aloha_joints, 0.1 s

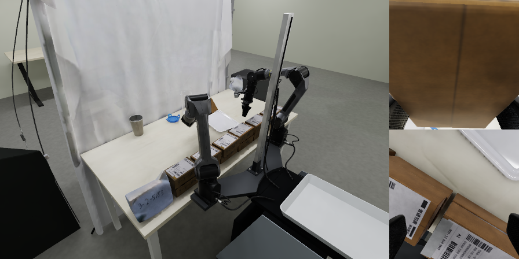R joints 0 74 -48 11 68 -34, 208 -257 168, -1 19 -98, 51 -84 -17, 99. L joints -28 115 -59 51 -47 21, 381 -50 181, 43 -87 -26, -65 -10 -75, 78. Camera -414 759 815, 60 -57 -56, -69 -73 0
[-0.493, 2.008, -1.024, 0.887, -0.815, 0.360, 0.78, -0.007, 1.299, -0.841, 0.191, 1.187, -0.602, 0.99]

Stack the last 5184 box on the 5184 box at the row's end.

[-0.482, 2.097, -1.124, 0.919, -1.039, 0.336, 0.68, -0.118, 1.352, -0.889, 0.489, 1.192, -0.368, 1.00]
